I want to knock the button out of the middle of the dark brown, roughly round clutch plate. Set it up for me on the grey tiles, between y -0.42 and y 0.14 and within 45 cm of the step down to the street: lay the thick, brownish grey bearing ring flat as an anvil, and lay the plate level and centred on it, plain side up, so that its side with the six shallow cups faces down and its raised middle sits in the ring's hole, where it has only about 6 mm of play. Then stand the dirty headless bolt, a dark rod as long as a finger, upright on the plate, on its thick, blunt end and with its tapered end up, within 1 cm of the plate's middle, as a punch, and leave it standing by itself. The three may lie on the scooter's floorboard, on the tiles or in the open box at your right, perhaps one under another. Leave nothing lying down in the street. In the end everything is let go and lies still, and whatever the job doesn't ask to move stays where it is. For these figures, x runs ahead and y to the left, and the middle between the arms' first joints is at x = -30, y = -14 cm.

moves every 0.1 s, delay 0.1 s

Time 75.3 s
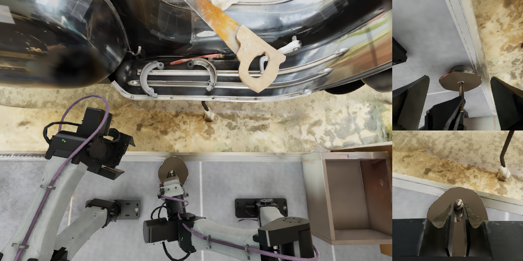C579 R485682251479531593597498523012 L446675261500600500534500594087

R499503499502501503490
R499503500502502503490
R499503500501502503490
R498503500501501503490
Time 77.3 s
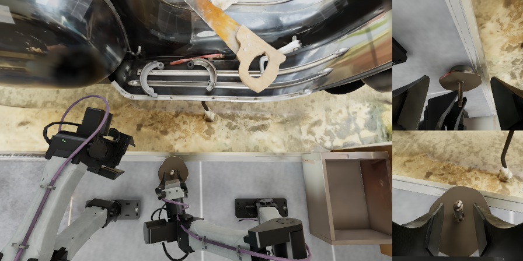C579 R484684250480526594598501521042 L446675261500600500534500594087

R501501497
R501501495
R502499490
R503497485
R503492481
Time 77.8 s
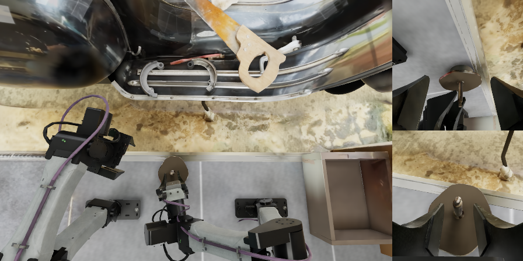C579 R485684248479527594598501521042 L446675261500600500534500594087

R505489480
R508482483
R511476487501501497500
R511471492502502496500
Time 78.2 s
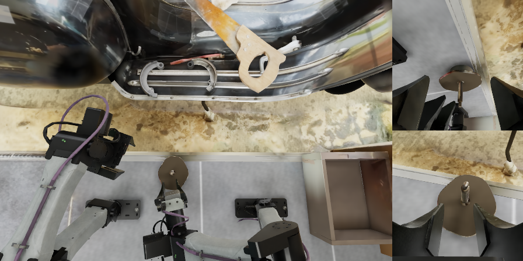C579 R484681241477528593597504523042 L446675261500600500534500594087

R511468496502502496500
R510471499502501496500
R510476501502501496500
R509482502502500497500
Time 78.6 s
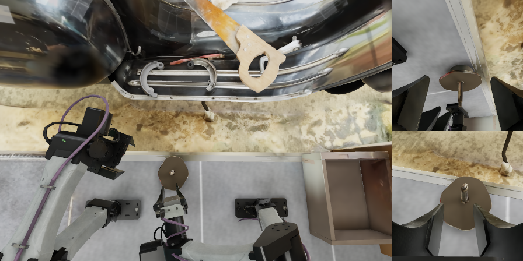C579 R485675239479529593598501521042 L446675261500600500534500594087

R506483501
R504485501
R504485501
R503485501
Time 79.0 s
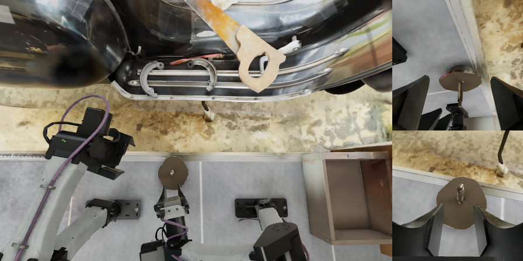C579 R486674239480529594598500521042 L446675261500600500534500594087

R503485501
R502486501
R501490501
R500495501
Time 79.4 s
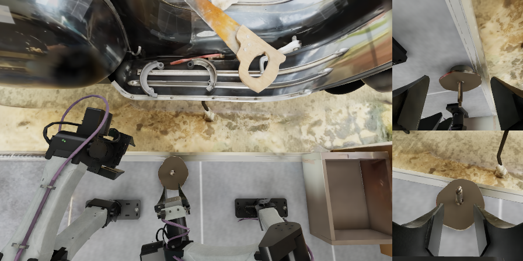C579 R486671239479529594598501521042 L446675261500600500534500594087

R500499500
hold
hold
hold
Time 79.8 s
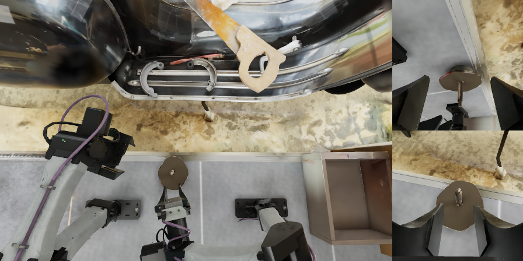C579 R486670239479528594598500522042 L446675261500600500534500594087

hold
hold
hold
hold
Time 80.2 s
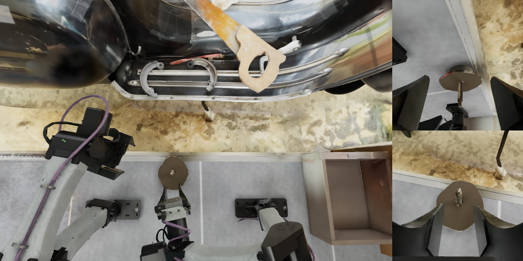C579 R486670239479528594598500522042 L446675261500600500534500594087

hold
hold
hold
hold
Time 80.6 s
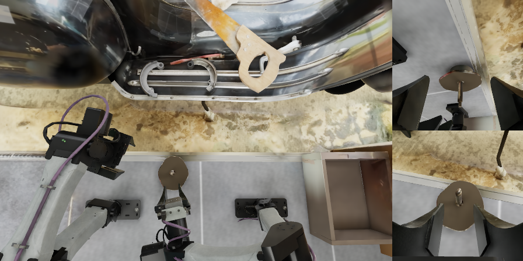C579 R486670239479528594598501521042 L446675261500600500534500594087

hold
hold
hold
hold
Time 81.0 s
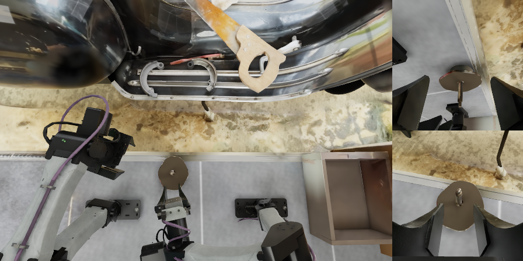C579 R486670239479528594598501521042 L446675261500600500534500594087

done
